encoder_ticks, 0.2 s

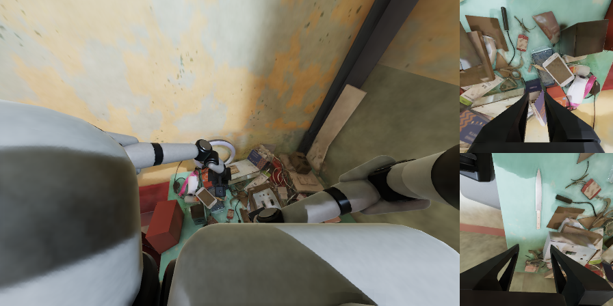R joints -44 31 -108 -122 -17 81 -36, 228 -73 156, 6 -16 -99, 94 34 0, 56. L joints -51 37 -76 -88 -51 -32 -57, 423 104 172, -1 1 -100, -9 100 2, 26. Torso joints 440. Base. Camera 66 61 762, 70 -1 -72, 0 -100 1
1546,2403,823,656,1853,2969,1633,56,1469,2474,1183,1043,1466,1684,1403,26,440,0,0,2048

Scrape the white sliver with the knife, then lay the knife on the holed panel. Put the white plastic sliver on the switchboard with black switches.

1585,2389,823,704,1843,2958,1647,58,1476,2427,1194,1104,1388,1593,1453,26,440,0,0,2048
